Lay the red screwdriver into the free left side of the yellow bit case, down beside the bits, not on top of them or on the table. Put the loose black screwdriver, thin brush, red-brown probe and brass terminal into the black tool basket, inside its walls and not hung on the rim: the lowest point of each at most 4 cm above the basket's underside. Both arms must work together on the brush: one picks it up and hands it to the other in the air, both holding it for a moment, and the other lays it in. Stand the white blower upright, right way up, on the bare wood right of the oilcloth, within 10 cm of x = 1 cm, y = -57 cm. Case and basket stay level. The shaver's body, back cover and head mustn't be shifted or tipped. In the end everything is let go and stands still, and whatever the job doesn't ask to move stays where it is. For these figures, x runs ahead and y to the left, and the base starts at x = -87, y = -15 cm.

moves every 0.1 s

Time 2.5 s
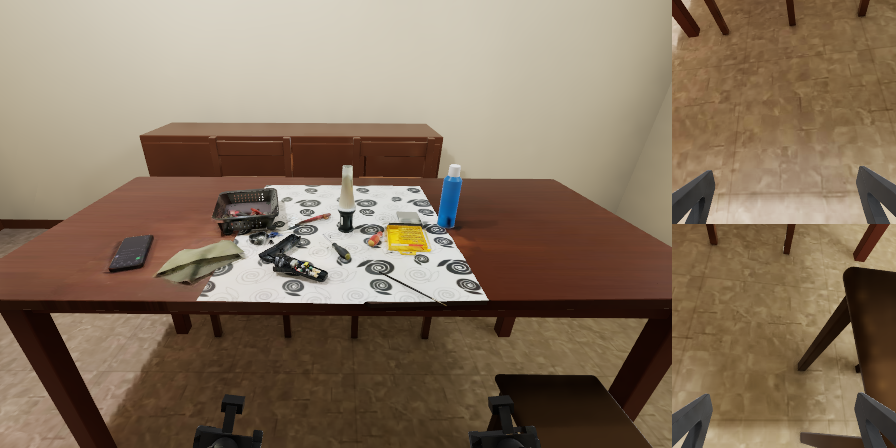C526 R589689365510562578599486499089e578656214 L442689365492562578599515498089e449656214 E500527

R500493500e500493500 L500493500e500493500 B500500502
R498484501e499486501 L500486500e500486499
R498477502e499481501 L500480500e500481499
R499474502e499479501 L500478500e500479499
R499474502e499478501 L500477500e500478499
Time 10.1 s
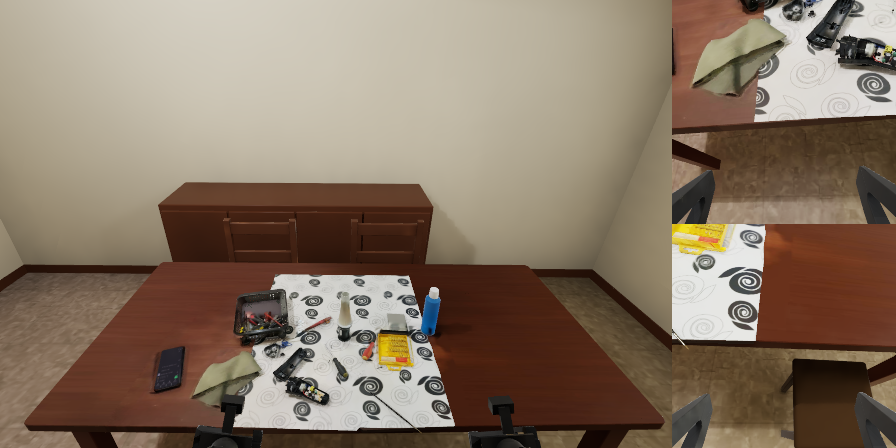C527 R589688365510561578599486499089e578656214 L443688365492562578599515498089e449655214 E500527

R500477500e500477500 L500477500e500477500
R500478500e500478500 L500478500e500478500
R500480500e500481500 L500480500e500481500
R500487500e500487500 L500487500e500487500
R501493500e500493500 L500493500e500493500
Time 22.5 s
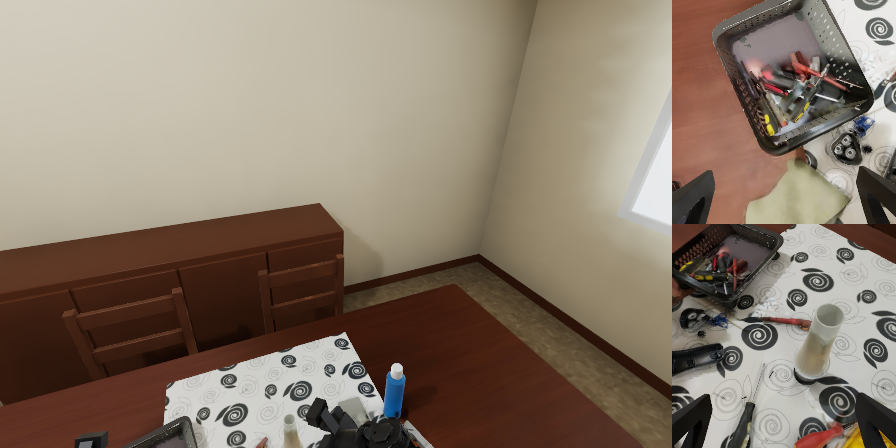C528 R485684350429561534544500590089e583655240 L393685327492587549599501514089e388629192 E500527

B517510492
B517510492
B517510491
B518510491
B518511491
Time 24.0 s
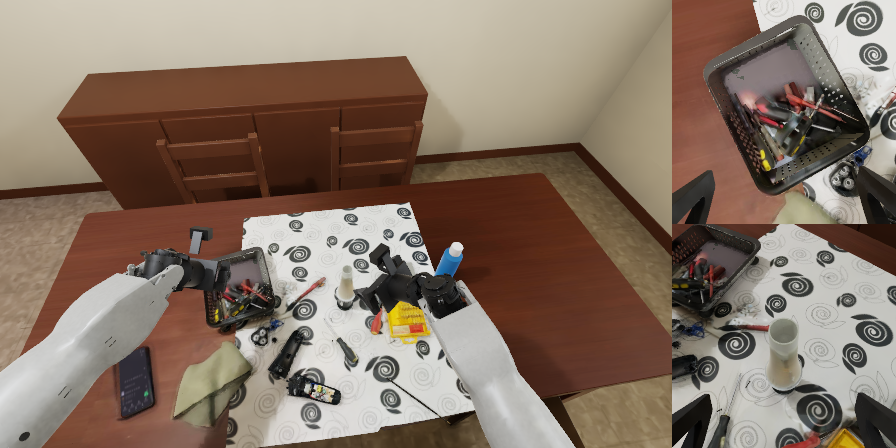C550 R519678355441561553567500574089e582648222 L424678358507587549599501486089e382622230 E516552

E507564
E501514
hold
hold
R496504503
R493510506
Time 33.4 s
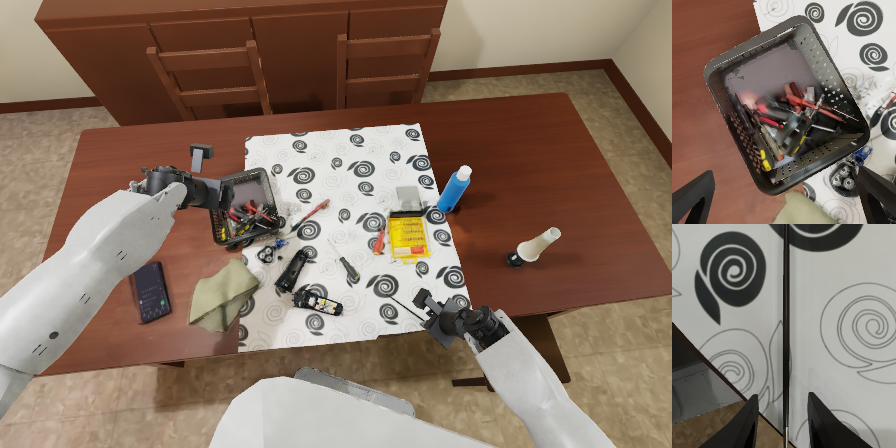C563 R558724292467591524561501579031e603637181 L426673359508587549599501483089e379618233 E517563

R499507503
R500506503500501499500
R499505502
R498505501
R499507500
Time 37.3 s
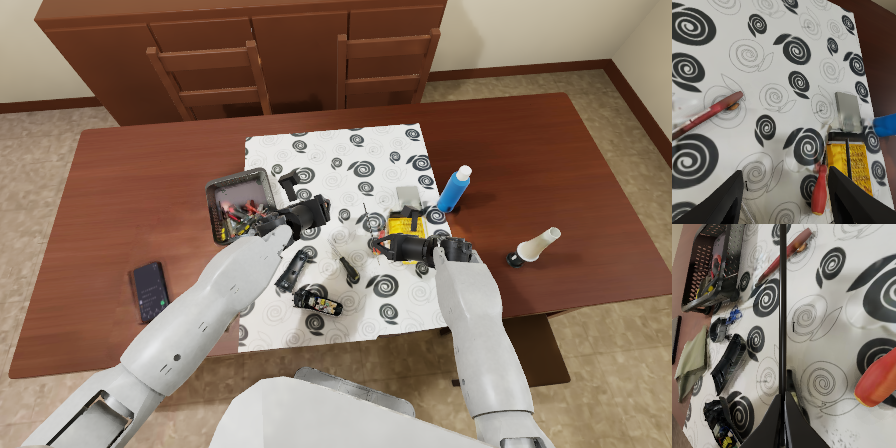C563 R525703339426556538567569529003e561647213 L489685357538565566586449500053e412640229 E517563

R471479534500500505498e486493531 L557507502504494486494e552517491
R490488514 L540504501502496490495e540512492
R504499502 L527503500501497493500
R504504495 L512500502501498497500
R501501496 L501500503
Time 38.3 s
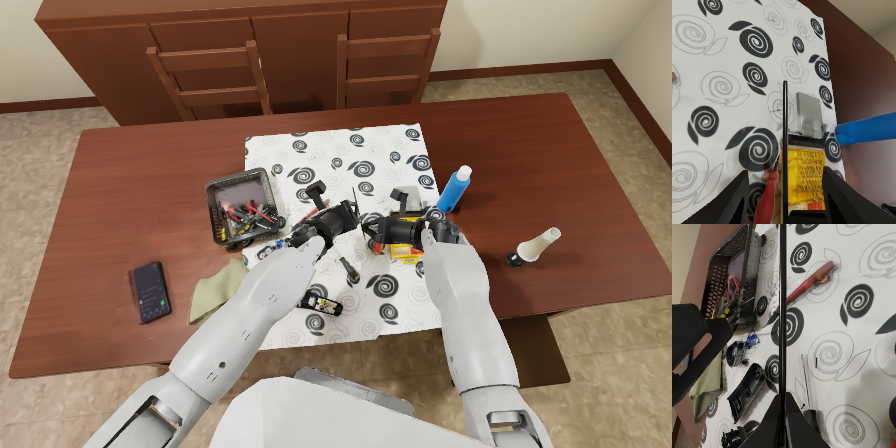C563 R517697348424553538564571529003e557645221 L508688357544556571577437502046e429645226 E517563

R500498500
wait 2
L503503506
L506508511
L511512518500501499492
L515513522500501499492
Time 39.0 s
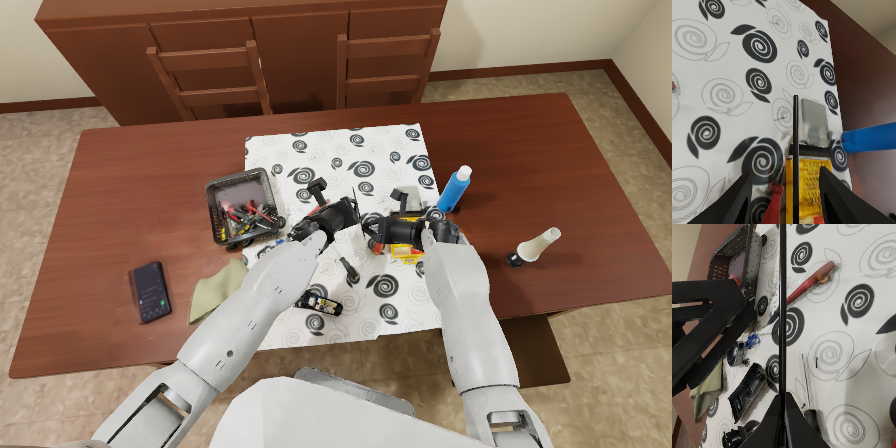C563 R517697348424553538564571529003e557645221 L509692362543556571578437503040e431646230 E517563

L514512519500500500487
L512508516501500499491
L508503507500500499495
L504502501
L502500499500501500472
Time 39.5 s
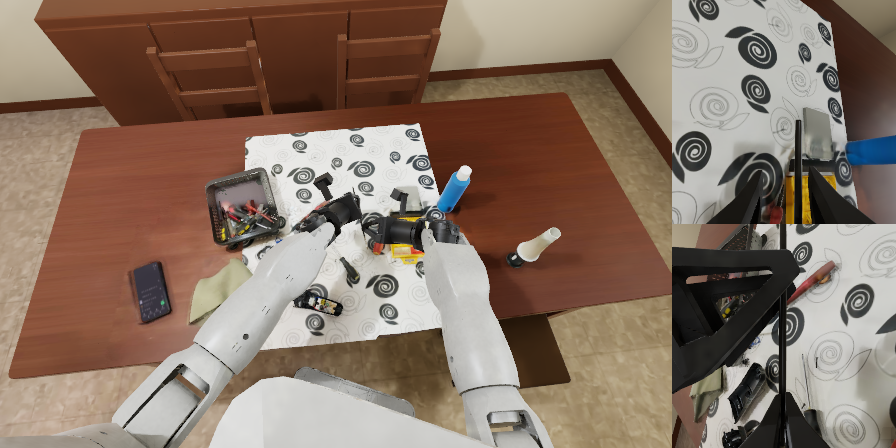C563 R517697348424553538564571529003e557645221 L513695368543556571577437503021e436647236 E517563

L503499498500501500472
L501500498500500500487
hold
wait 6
R500499500500500500523
R500499500500500500523
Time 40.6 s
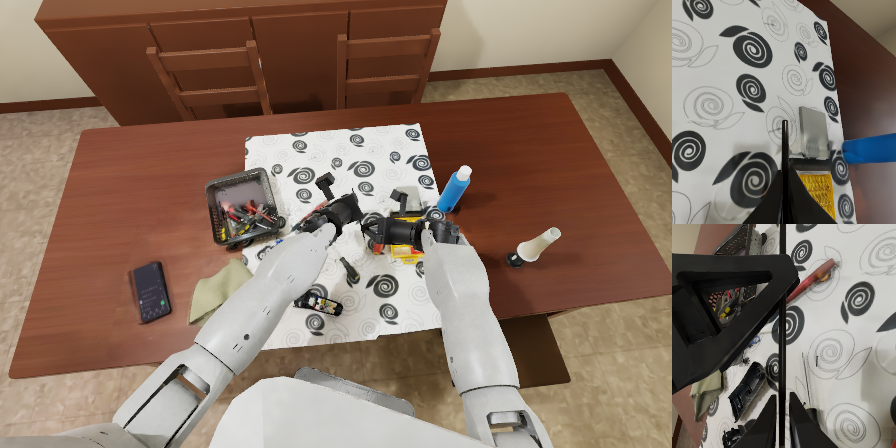C563 R517698348424553537564572529008e557645221 L513695368543555571577436502003e436647236 E517563

R499499500500500500517
hold
hold
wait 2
R505496497
R509493495
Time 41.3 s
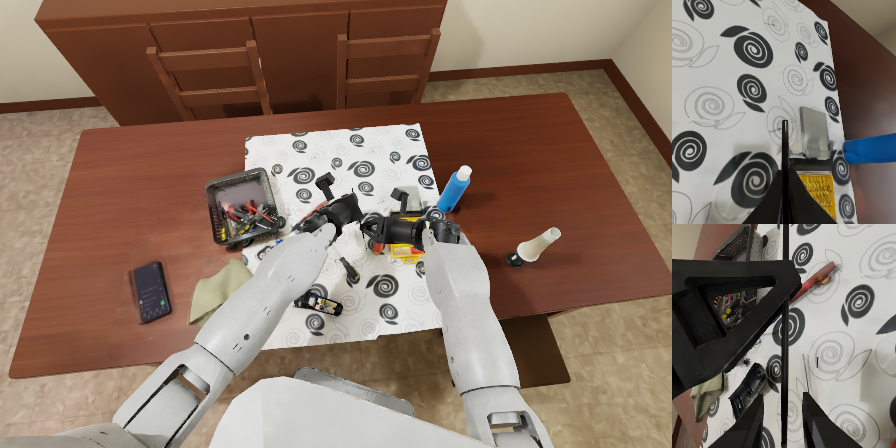C563 R517697348424552538564571529024e558645221 L513695368543555571577437502004e436647236 E517563

R520492489499504496500 L494499502499502502497
R530494484498508491500 L486501504499503504497
R522507484497514484507e492505467 L468503509498506508497
R509519487495518479507e478503470 L453504514497509512497
R500525489494519477508 L438503521496510516497
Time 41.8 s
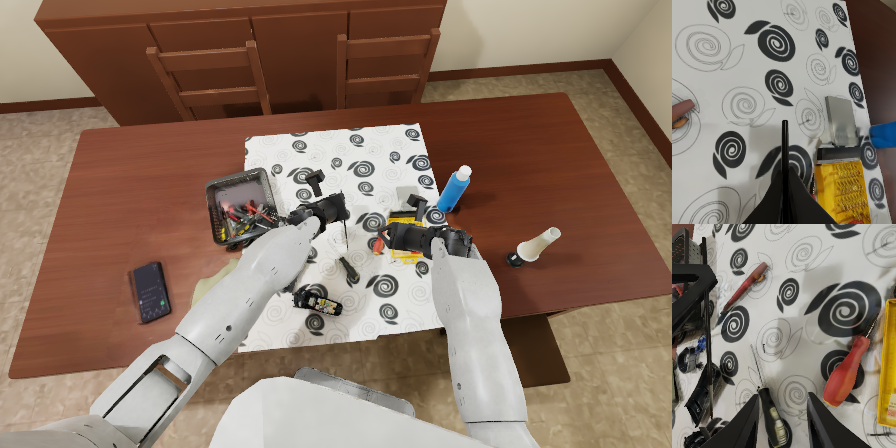C563 R530698344445568548581556514030e556648210 L505698368544562565583444498004e428645240 E517563

R492514492496512486505e470499485 L457499517498506511497e475490517
R487513495497513487500 L457500516498507510497
R496509498499508491505e485498494 L478502506498506506497e484492511
R502503500500505496505e502500498 L488502502499503504497e491495506
R497500498e515501499 L495499503e498498501
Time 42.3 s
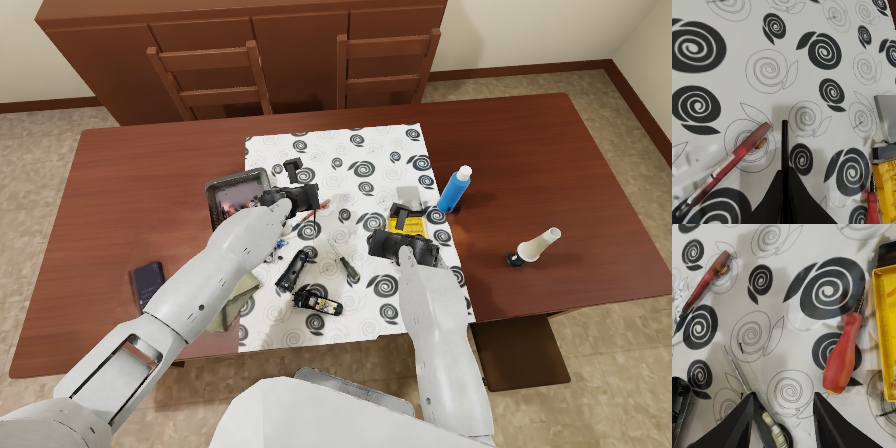C563 R525704341467579552592540497038e544647205 L486699375539571559590457491004e417640247 E517563

R509501500e516501501 L501498501e501499500
R509509501498508489500 L476502507498505507497
R504508500498508490500e491498500 L476501507498505507497e484490512
R486501499499503499500e501499500 L480498509500501504497e488493508
R488500497e514501500 L493496506e497497502
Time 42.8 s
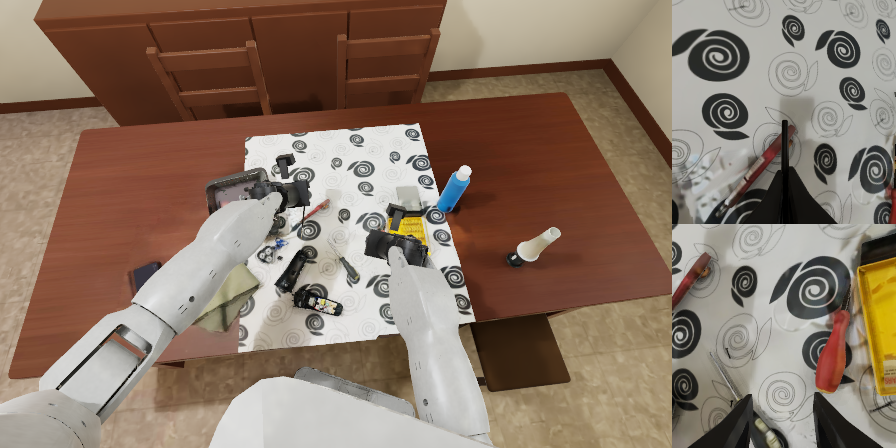C563 R525706341477582553594532490038e545647205 L479699377537574556592463489004e413637251 E517563

R510503499e519501500 L502500499e500499500
R512512500498509488500 L478504505498506507497
R504510499499508489500e495498502 L476503506498506507497e485489512
R485503497e503499501 L477498510500501505497e490492508
R488508496498505495500 L466498514499504508497
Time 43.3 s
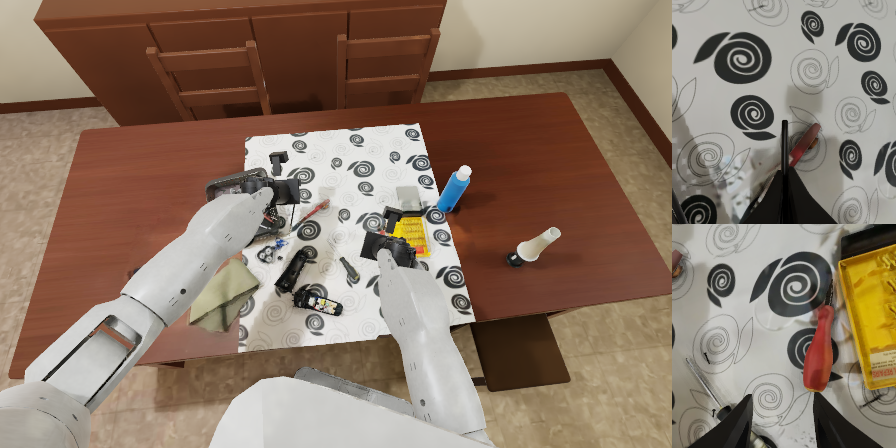C563 R527709341492585553596520482038e546647206 L473701378535578552594469484004e409635254 E517563

R510510498498508492500e503499504 L477502506498505507497e486488513
R500505498498503498500e513500504 L480499507500501505497e491492507
R491498500e518500504 L492496506e498497502
R507506500499507491500 L475502508498506507497
R508510498498510489505 L450506513495511513497
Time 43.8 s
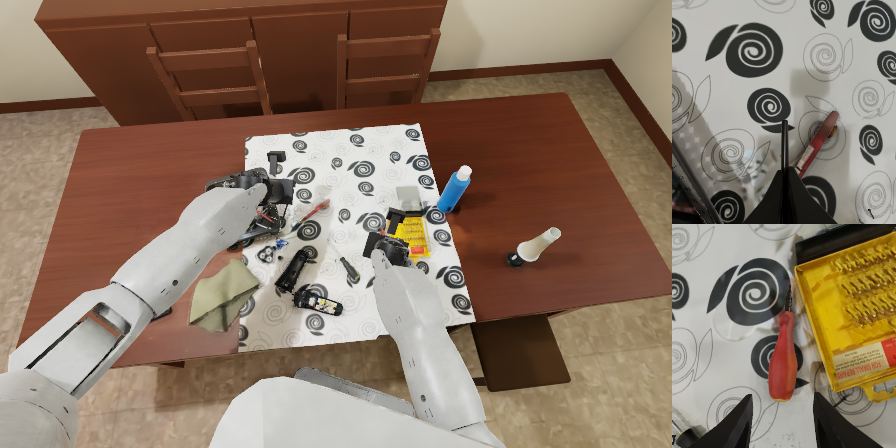C563 R531711342505585552596510473038e548647208 L468703378534581547594474478004e405632258 E517563

R494508496498505496505e500498506 L450500518498506512497e478478522
R486505496499502499500e503499505 L443493526500504513497
R500503498499502497500 L448502518497510514497
R509502500499503498500 L440510517495512516497
L444519519498506513497e491476530
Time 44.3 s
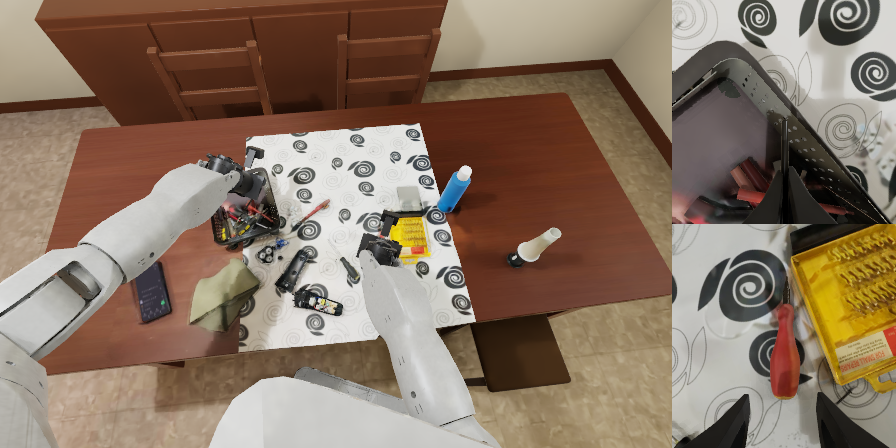C563 R530714341513586550594504467042e546647210 L439709385518592536592497461004e395620271 E517563

R499501498 L461526519500502508497e504488525
R499501497 L486526511
R499501497 L500525504
R499500498e508500501 L506518500
Re508500502 L503513500
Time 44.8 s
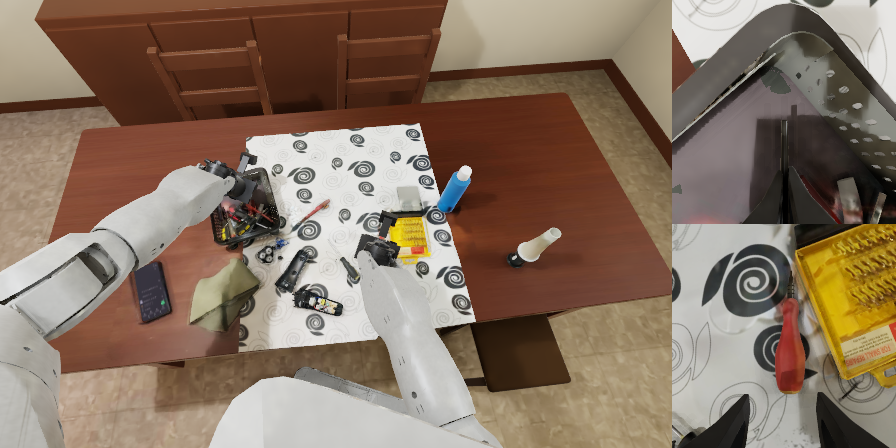C563 R528714340513586549594505467042e547647210 L433721388515593535592500460004e399619277 E517563

R503499501 L501504503501500500515
R502499500 L498499503501500500515
R499499500 L498497503501500500512
L498498502
L498498502
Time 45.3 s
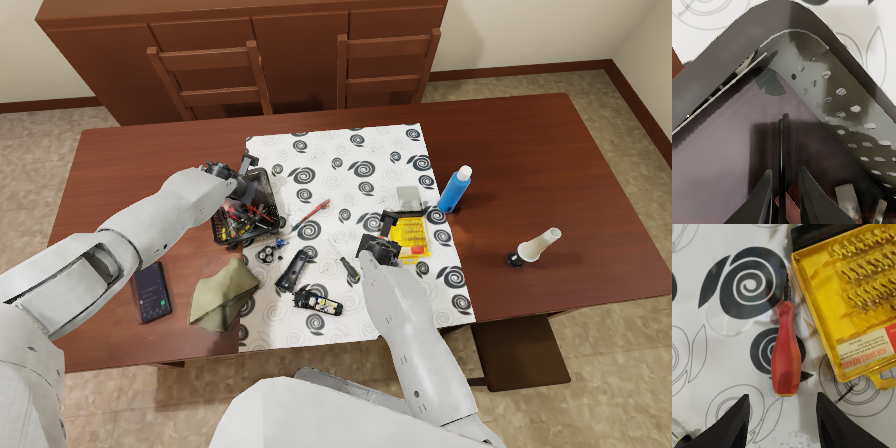C563 R529714341513586549594504467042e548647210 L433722389515592535591500460017e400620278 E517563

L497498501
L498498501
L498498501
hold
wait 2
R501504502
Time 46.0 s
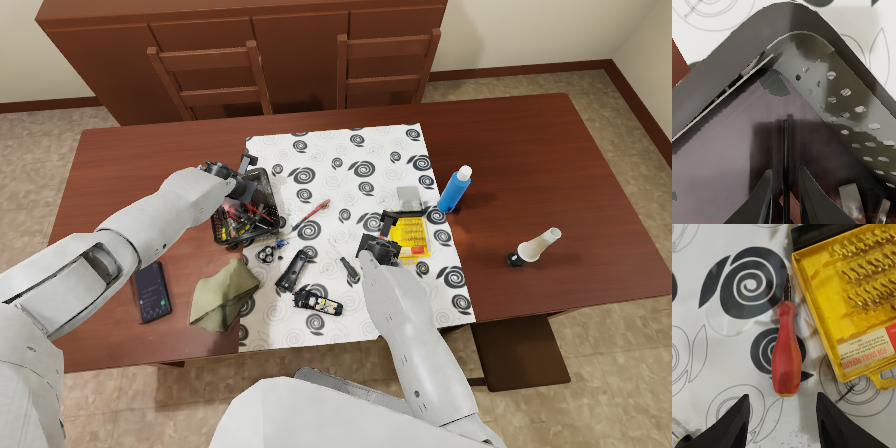C563 R529714341513586549594505467042e548647210 L433722389515592536592501460017e400619278 E517563

R502508505
R503515510
R503519514500501501500
R502518511
R499515506
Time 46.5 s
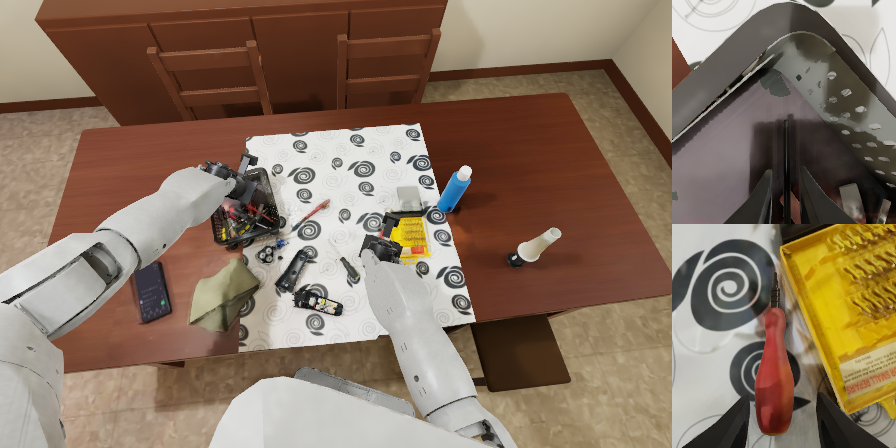C563 R532723344514586548594504465042e549646216 L433722389515592536592501460017e400619278 E517563

R498510503
R497508501
R497503501
R497499501
R497498501501500500460e506499502
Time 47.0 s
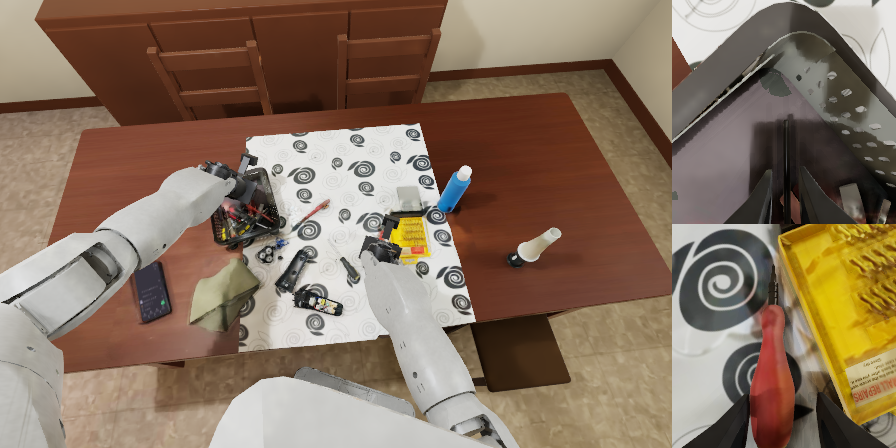C563 R532726344514586549594504465034e549646218 L433722389515592536592501460017e400619278 E517563

R497499501501500500460e507499502
R499498502500499500474
R504498502500500500475
R500499500500500500475
R497500499500499500475
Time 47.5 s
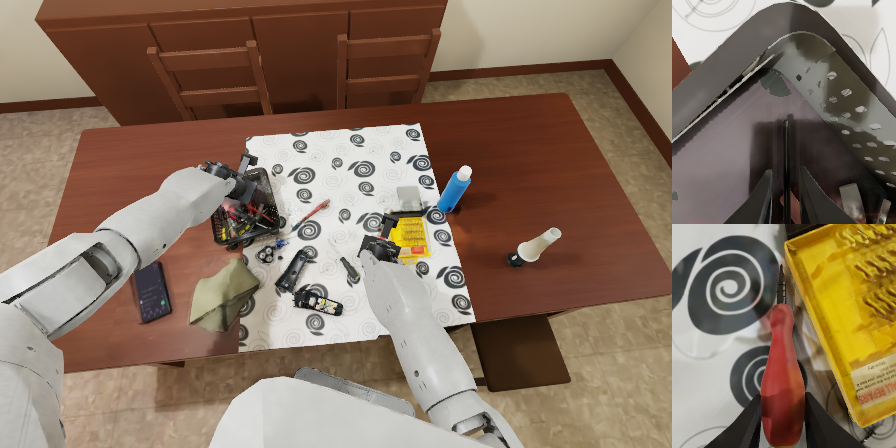C563 R531726345514586549594505465027e550646218 L433722389515592536592501460017e400619278 E517563

R497500499
hold
hold
hold
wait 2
R500492500 L500492500
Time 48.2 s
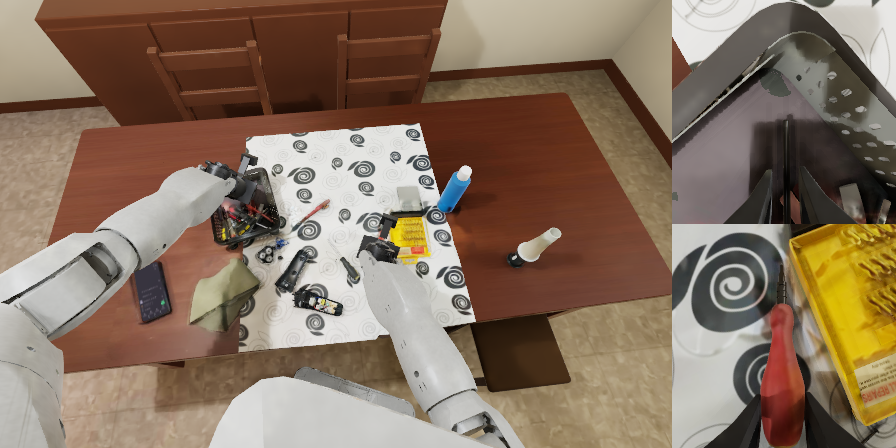C563 R531726345514586549594505466027e551646218 L433722389515592536592501460017e399619278 E517563

R500486500 L500485500
R510476500500494499490 L504467500500501500500
R520470500500487498490 L508456496499503501500
R537483500500481497490 L530464490498509501508
R548500500500477495490 L549478485497514502508
